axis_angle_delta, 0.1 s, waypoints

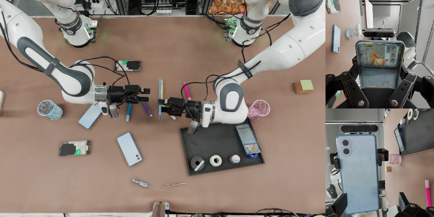R 514 -41 265, -4 99 -15, 1 -15 -99, 85. L 569 2 290, -13 -99 0, 0 0 100, 77. Camera 861 30 1063, -34 -1 -94, -1 100 -1

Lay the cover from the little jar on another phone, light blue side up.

right position: 2.0 2.1 2.6; rotation: 0.97 0.06 -0.23 8.7
left position: 0.0 0.0 0.0; rotation: 1.00 0.01 0.06 0.4; gripper: 5.1
